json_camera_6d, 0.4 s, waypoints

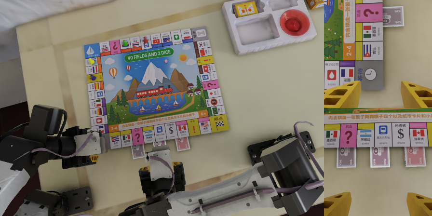R -1 165 692, -5 -32 95, 99 -16 0, 59. L -197 114 723, 49 12 86, 15 96 -23, 43. Camera 813, -3 -22 -98
{"right": {"position": [-0.001, 0.165, 0.692], "rotation": [-0.148, -0.935, -0.322, 0.988, -0.156, 0.000], "gripper": 0.059}, "left": {"position": [-0.197, 0.114, 0.723], "rotation": [0.855, -0.245, -0.457, 0.154, 0.962, -0.228], "gripper": 0.043}}

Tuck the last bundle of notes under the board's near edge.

{"done": true}
